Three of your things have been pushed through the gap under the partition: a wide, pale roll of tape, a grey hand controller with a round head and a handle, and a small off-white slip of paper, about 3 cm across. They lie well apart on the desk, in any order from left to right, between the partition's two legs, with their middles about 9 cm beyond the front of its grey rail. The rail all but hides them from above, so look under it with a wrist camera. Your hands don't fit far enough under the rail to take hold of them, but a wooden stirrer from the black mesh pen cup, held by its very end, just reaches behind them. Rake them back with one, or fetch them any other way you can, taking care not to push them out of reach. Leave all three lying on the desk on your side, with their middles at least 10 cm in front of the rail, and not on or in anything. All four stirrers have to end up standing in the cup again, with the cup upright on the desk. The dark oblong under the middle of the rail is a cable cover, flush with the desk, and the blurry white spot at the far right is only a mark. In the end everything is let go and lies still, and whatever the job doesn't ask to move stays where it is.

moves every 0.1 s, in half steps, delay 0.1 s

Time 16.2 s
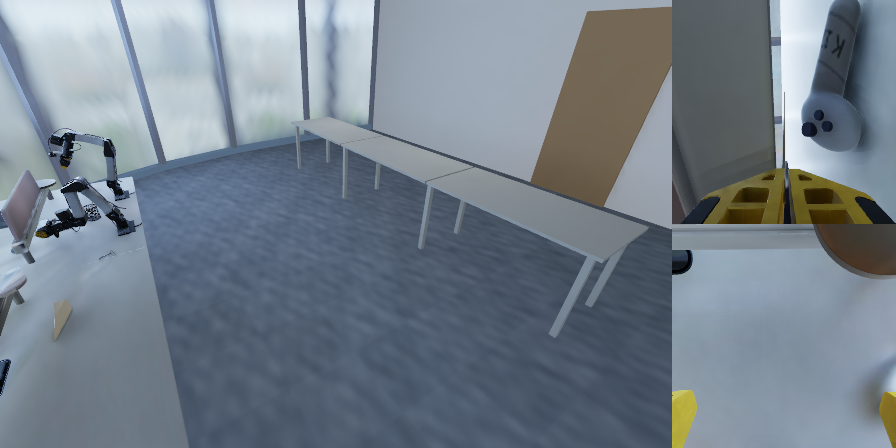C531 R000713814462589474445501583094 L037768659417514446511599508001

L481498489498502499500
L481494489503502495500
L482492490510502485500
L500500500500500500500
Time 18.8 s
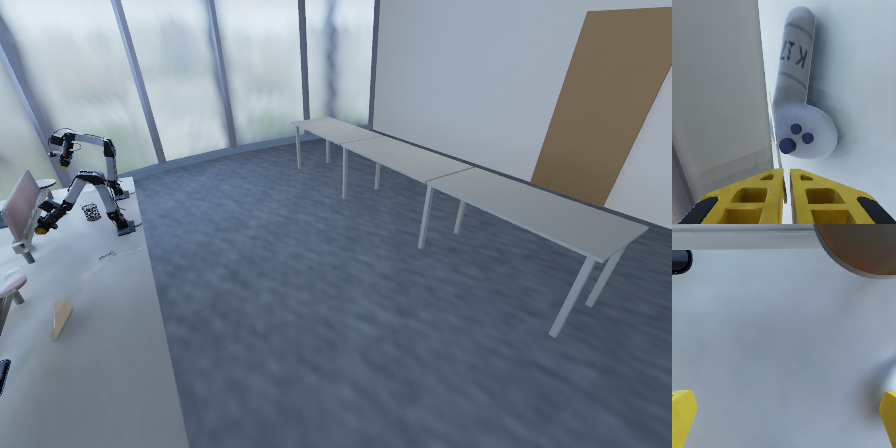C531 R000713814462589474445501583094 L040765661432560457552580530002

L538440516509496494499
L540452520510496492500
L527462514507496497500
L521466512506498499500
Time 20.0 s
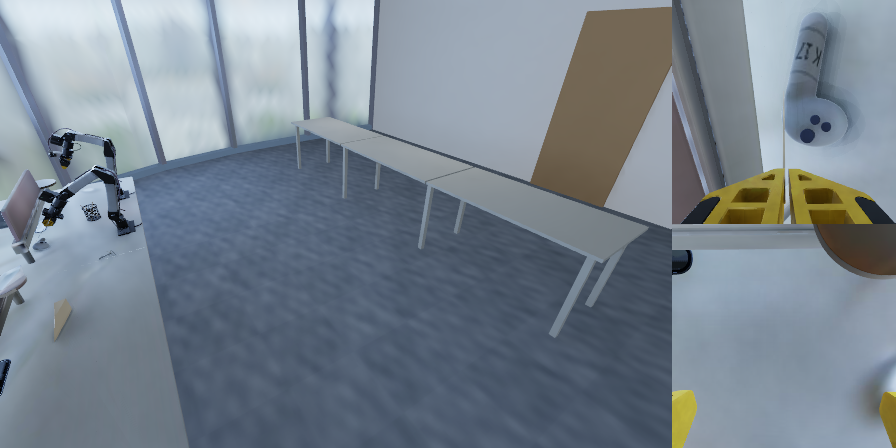C531 R000713814462589474445501583094 L053755667444574463563567538001

L507502504503498502500
L508506506503498499500
L512512508
L510510507
L512512508
L512512508
L512512508
L512512508
L512512508
L508512506
L505512503
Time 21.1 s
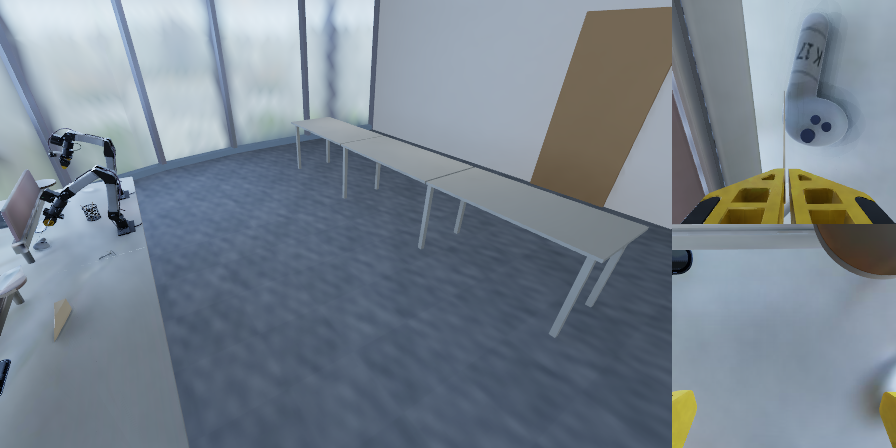C531 R000713814462589474445501583094 L054755667443574463563568539001

L505512503
L505512503
L505512503
L503510502
L502510504
L502510504
L503510502
L503510502
L503510502
L502510504
L503510502
L503510502
L503510502
L503510502
L502510504
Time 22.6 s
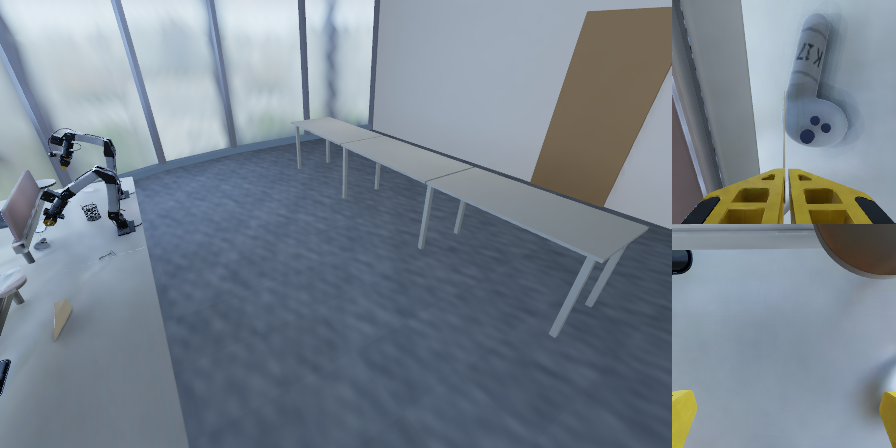C531 R000713814462589474445501583094 L054756667443573463562568539001

L502508504
L501506503
hold
hold
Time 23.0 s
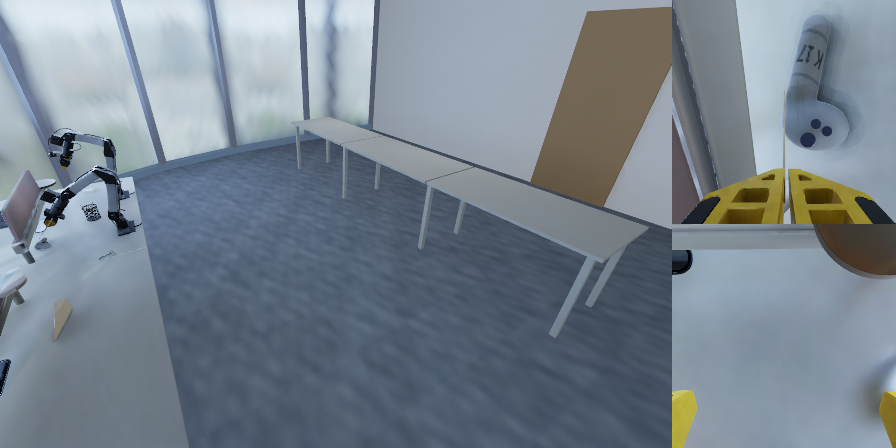C531 R000713814462589474445501583094 L054756667444574463562567539001

L512494486507502490500
L523488470511502483500
L540494476511504483500
L543500493508508488500
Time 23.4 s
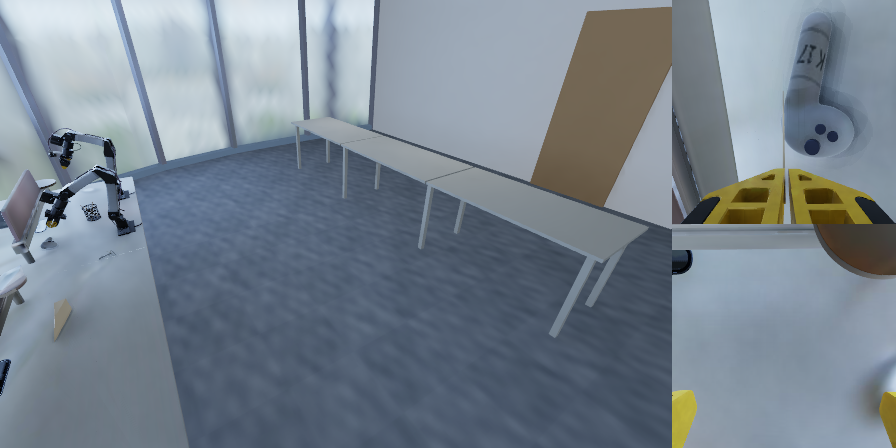C531 R000713814462589474445501583094 L060758666451581467567559544001

L533496505504512493500
L538490519501512498500
L547488530500512500500
L559488538500510500500
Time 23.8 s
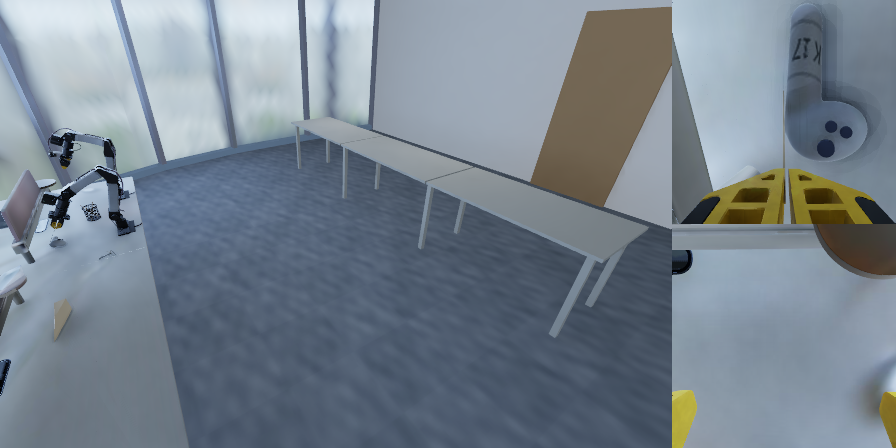C531 R000713814462589474445501583094 L068759667455585471572553545001

L560488536499510502500
L557488534499510502500
L556490535497510501500
L540464527492508512500
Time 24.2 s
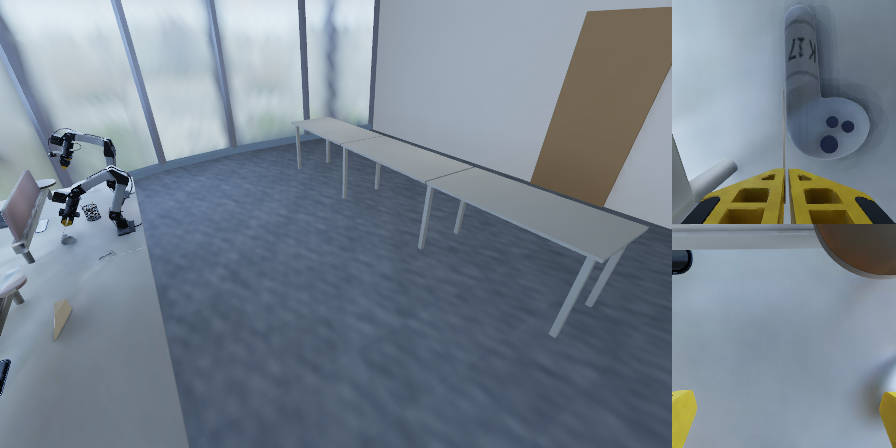C531 R000713814462589474445501583094 L079759674456586474573552544001

L525436517486506524500
L503394517478510533500
L488370525475516536500
L474386545482524519500
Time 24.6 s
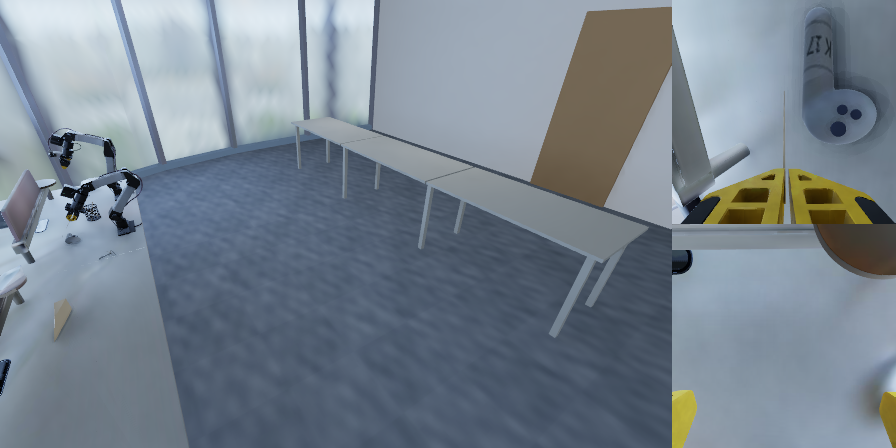C531 R000713814462589474445501583094 L085751678447579469568562539001

L463400562488530504500
L468428561493526496500
L470436555495522494500
L469438556496520492500
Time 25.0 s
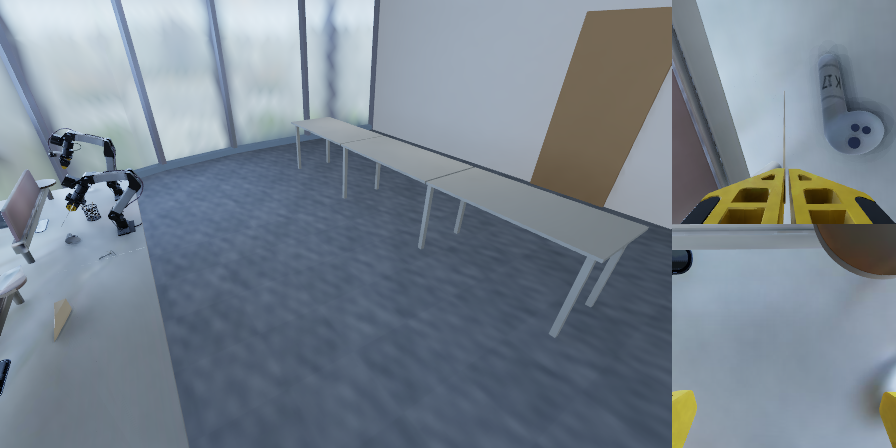C531 R000713814462589474445501583094 L082740689442578477574562525001

L467434562496522495500
L466432564496522495500
L468434565498522496500
L465434566498520496500
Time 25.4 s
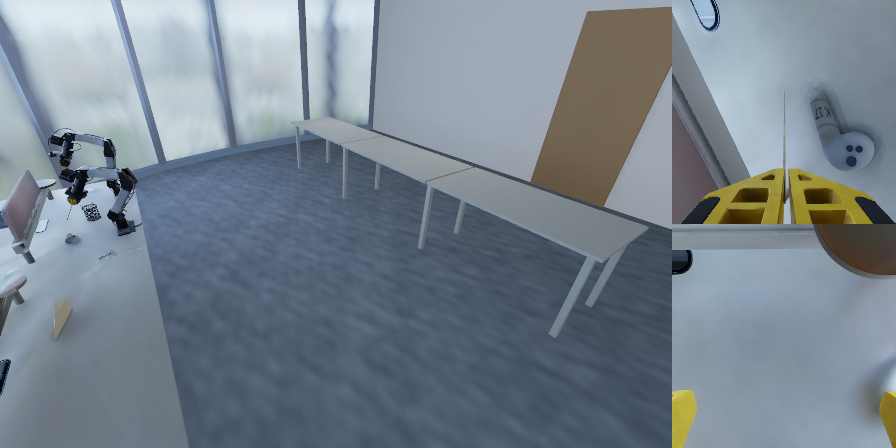C531 R000713814462589474445501583094 L079735700447584486583554514001

L467440562501518496500
L468442558501518498500
L469446556503518499500
L471448560503518499500
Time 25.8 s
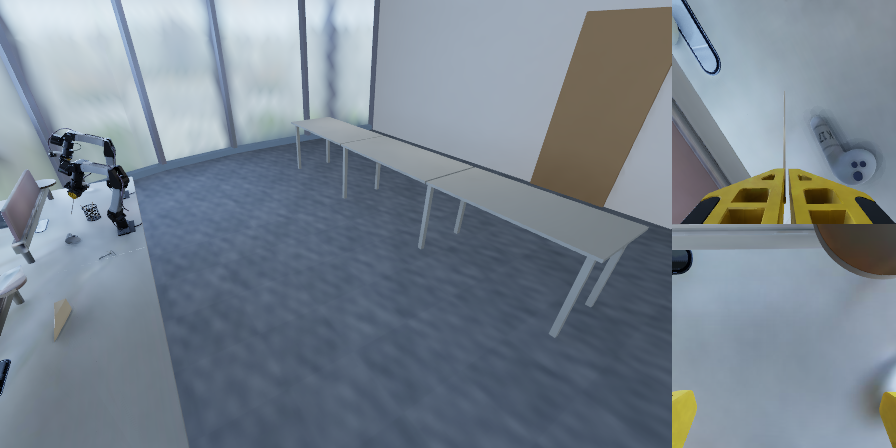C531 R000713814462589474445501583094 L075729713455589494589545502001

L472450570504522498500
L470452579505524496500
L472454580507524497500
L473464586505522496500
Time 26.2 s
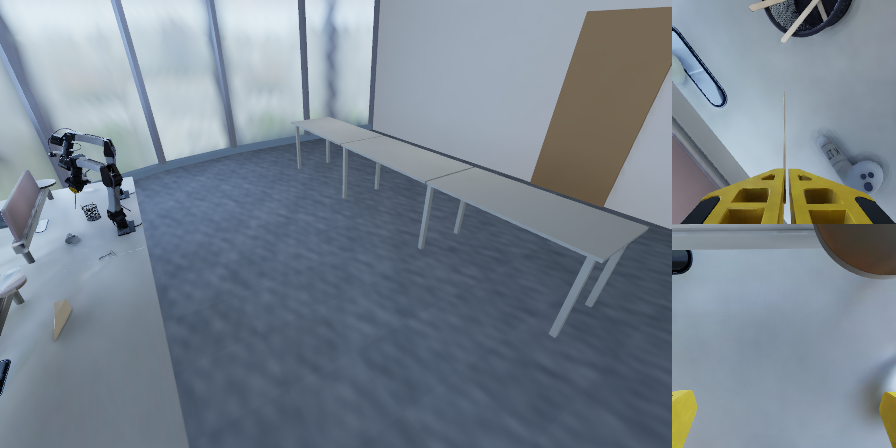C531 R000713814462589474445501583094 L073725723461592500592539490001

L479472585505520496500
L480478579504518498500
L485480550503510502500
L487480544505508503500
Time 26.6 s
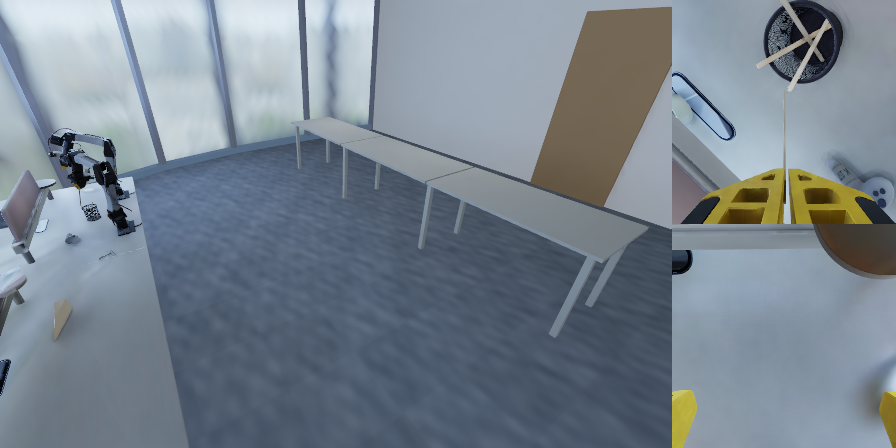C531 R000713814462589474445501583094 L070724735467594504592533480001

L489480541505508503500
L487482544503510502500
L487482540503508502500
L488482535503508502500
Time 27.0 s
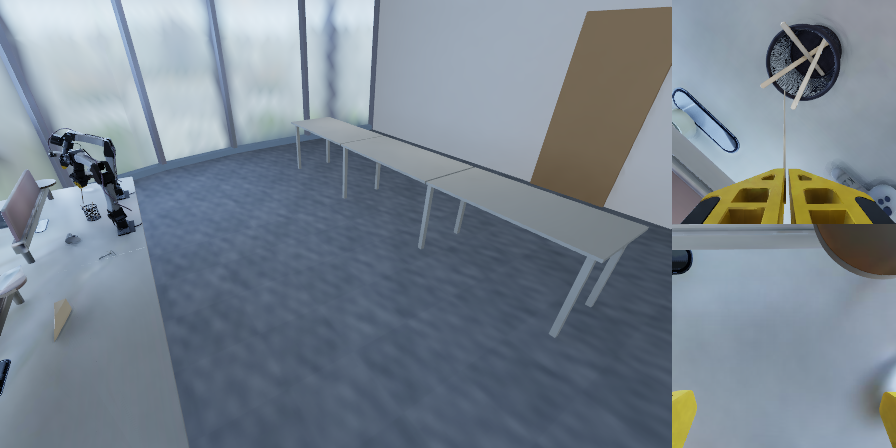C531 R000713814462589474445501583094 L070724740469595505592531476001

L489480531505506503500
L489482531505506503500
L490482532505506503500
L492482533505508503500
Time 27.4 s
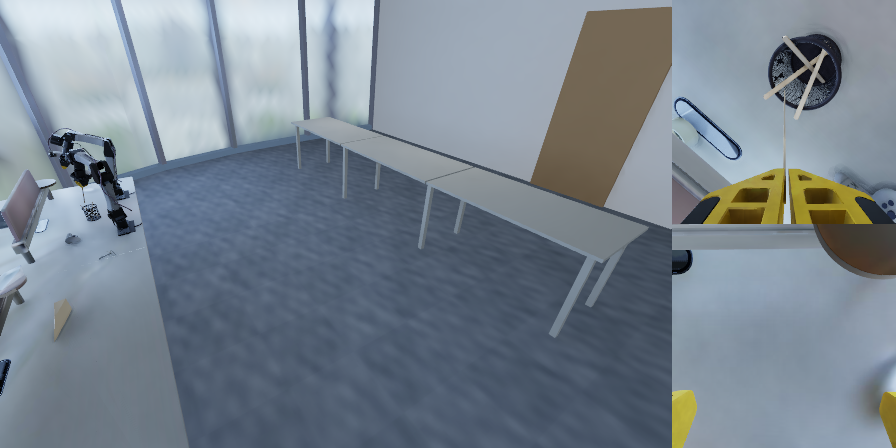C531 R000713814462589474445501583094 L070724743470595506592530474001

L491482528504506505500
L491482520504504505500
L492482516504504505500
L491480513504504505500
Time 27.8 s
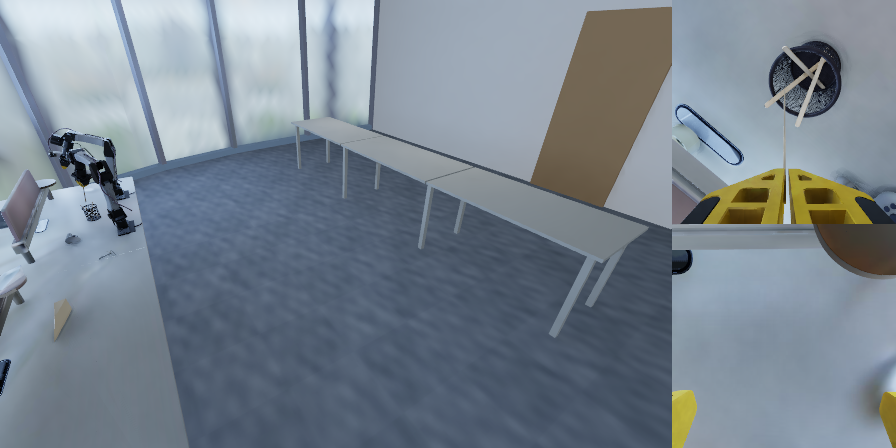C531 R000713814462589474445501583094 L070724745471596506592529473001

L491480513504504505500
L490480515505504506500
L490482515505504506500
L490482515504504505500
L491482513504504505500
L490482515505504506500
L491482513505504506500
L491482513504504505500
L491482513504504505500
L491482513505504506500
L491482513505504506500
L491482513504504505500
L491482513504504505500
L491482513504504505500
L491482513504504505500
L491482513505504506500
L491482513505504506500
L491482513504504505500
L491482513503504507500
L489482512503502507500
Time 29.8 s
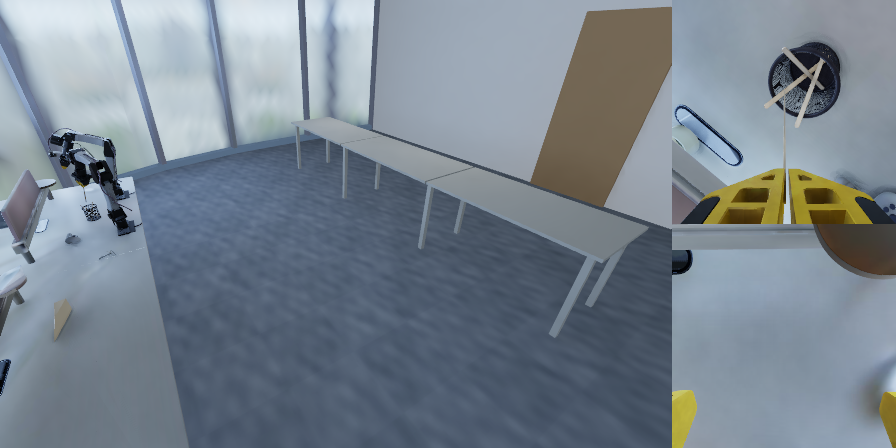C531 R000713814462589474445501583094 L070724746472596506592529473001

L489482512503502507500
L489482512503502507500
L509486501505504506500
L527492489508504506500
L547498474508502503500
L557498466508504503500
L528514480504504498500
L501534491500504490500
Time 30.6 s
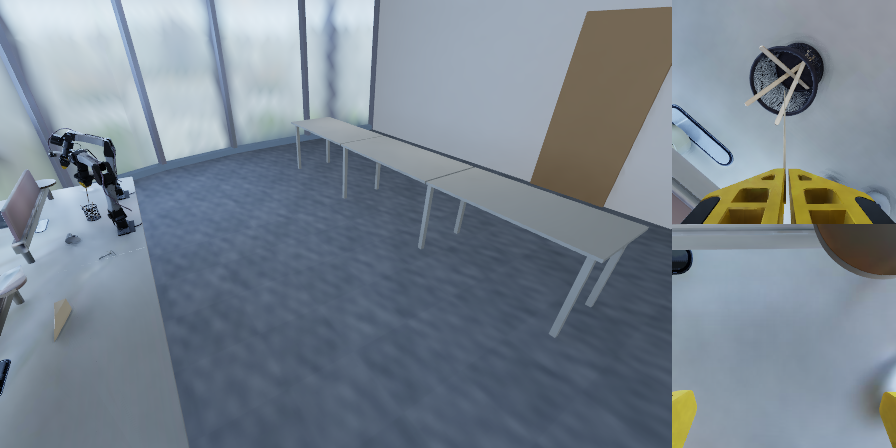C531 R000713814462589474445501583094 L077725742471595509592530473001

L486550503497504486500
L481554506497504486500
L482554505497504486500
L483552503499502487500
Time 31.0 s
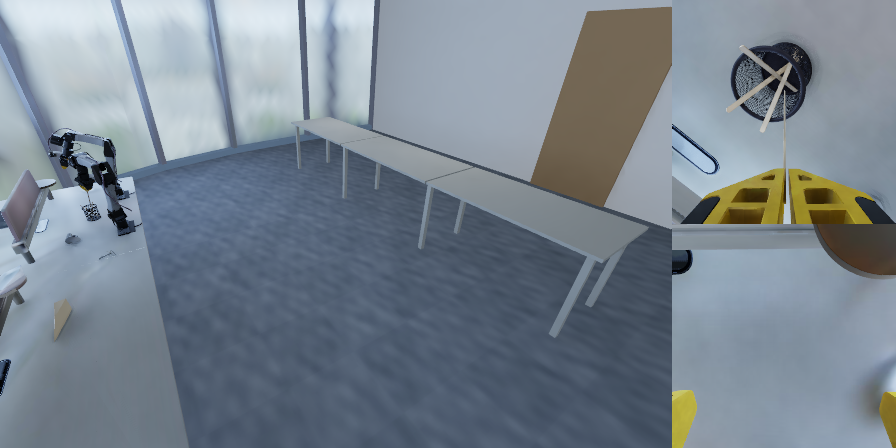C531 R000713814462589474445501583094 L076732742478597507593523473001

L485552504499502487500
L485550504499502487500
L486550503499504487500
L486548503498504489500
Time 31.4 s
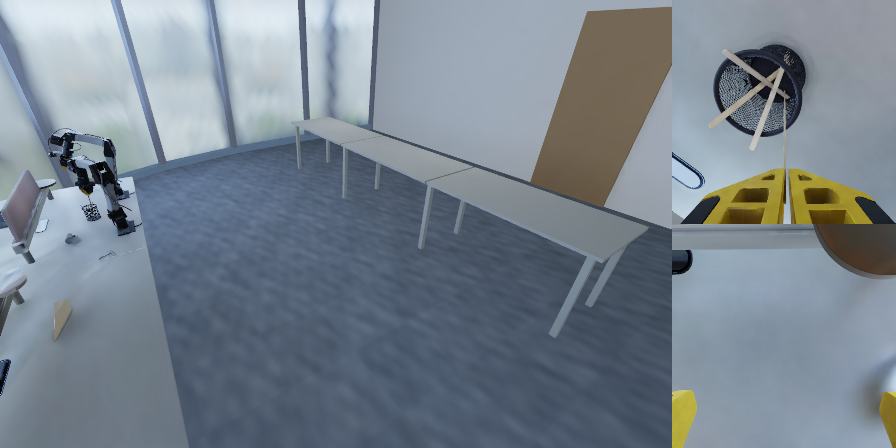C531 R000713814462589474445501583094 L074739742484599505595517473001

L491536503498504492500
L490532500499504494500
L490528500499504494500
L490528500499504494500
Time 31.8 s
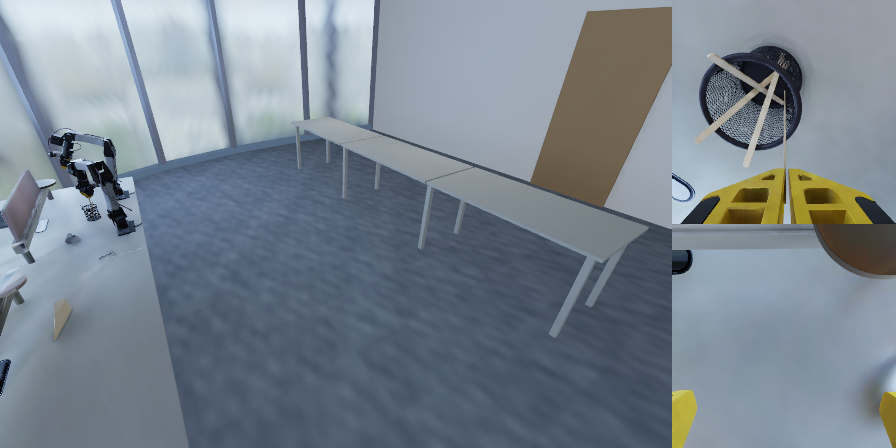C531 R000713814462589474445501583094 L073745742488599503595513472001

L491522499
L491520499
L491520499499502497500
L490524500498502496500
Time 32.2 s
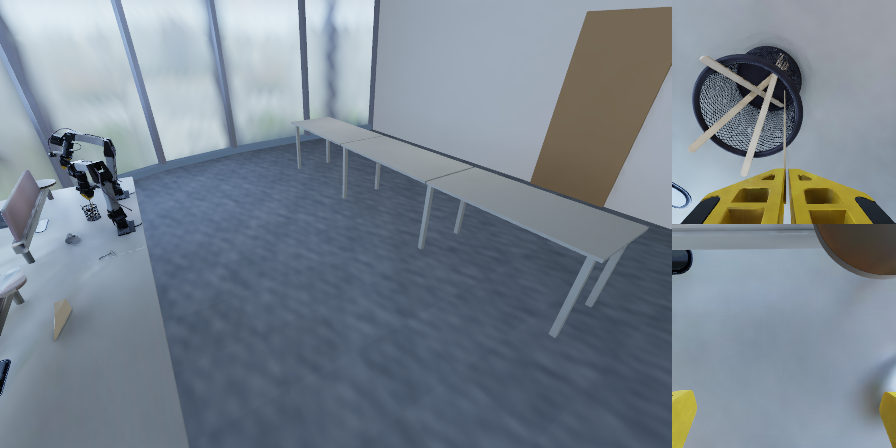C531 R000713814462589474445501583094 L073747743489599503595511471001

L490526500497502493500
L491520499
L494514498
L494508498
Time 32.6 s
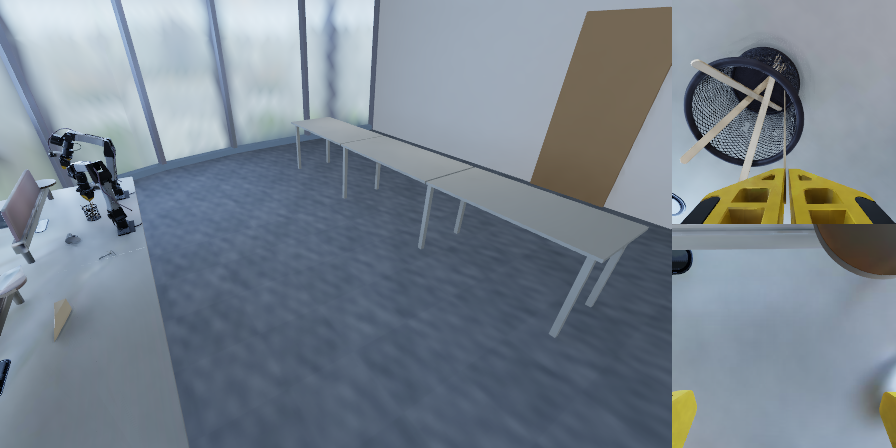C531 R000713814462589474445501583094 L072750743492600501595508471001

L494506498
L494506498
L494506498
L494506498
L494506498
L494506498
L497504498
hold
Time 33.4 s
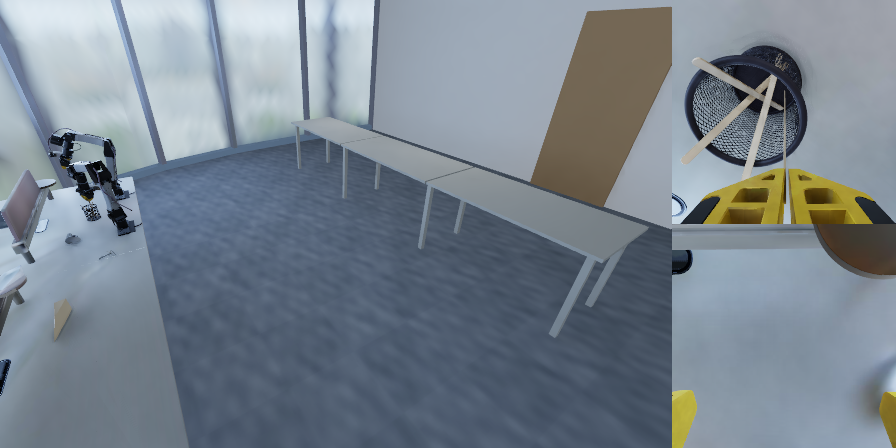C531 R000713814462589474445501583094 L071750743492600501595508471001

hold
hold
R509506494501492503460 L499504502502500501533
R519510486501484506460 L499508502502500501533
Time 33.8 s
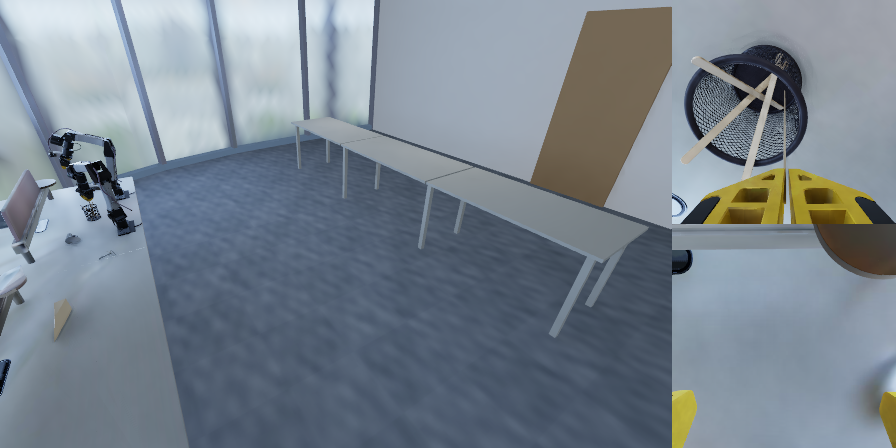C531 R000714814462589474445501583083 L071750742492600501595508471008

R528516480502476508462 L500506500502500501519
R532514478502472508479
R535512478502468511490 L500468500503500509500
R533512476502466511500 L500436500503500517500
